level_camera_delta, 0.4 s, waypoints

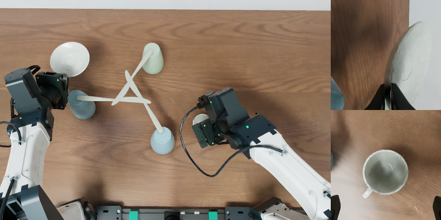R 144 792 234, -18 92 34, 88 0 47, 91. L -286 738 361, 9 59 80, 8 -81 58, 8. Camera 899, 1 94 34, 100 -1 0

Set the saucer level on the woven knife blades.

R500500500500500500501 L627488441495515499492
